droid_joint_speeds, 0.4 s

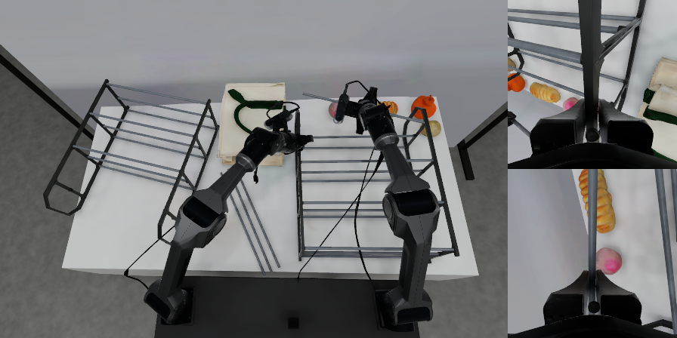R joints 4 133 -112 -16 40 -58, 597 -266 195, 63 -11 -77, -73 23 -64, 7. L joints -35 136 -121 -11 46 -34, 475 -58 178, 35 -45 -82, 1 88 -48, 13. Camera 18 7 1084, 38 8 -92, 2 -100 -8

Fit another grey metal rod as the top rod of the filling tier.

[-0.10, -0.13, 0.16, 0.48, 0.06, -0.64, 1.00, 0.01, 0.00, 0.01, -0.01, -0.01, 0.01, 1.00]
